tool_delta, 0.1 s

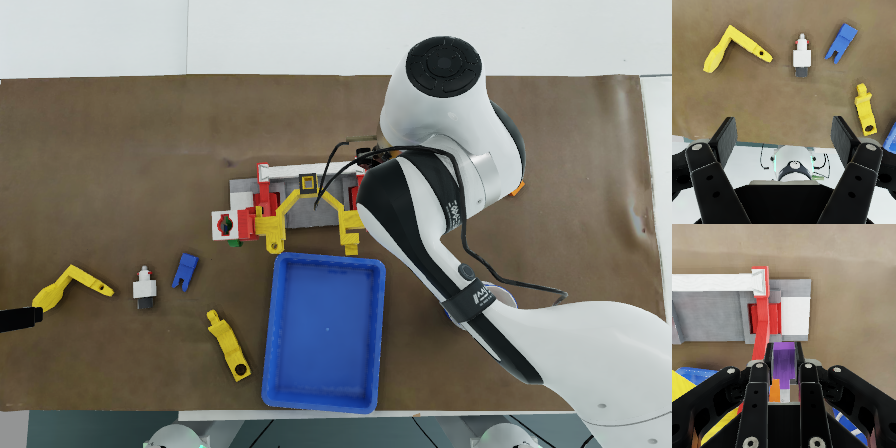R 97 658 182, -1 100 0, 100 1 6, 22. L -482 550 -74, 0 100 0, 100 0 9, 81. Camera 858, 0 99 12, 100 0 0

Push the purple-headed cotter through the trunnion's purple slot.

R484505497499500500478 L500500500500500500501
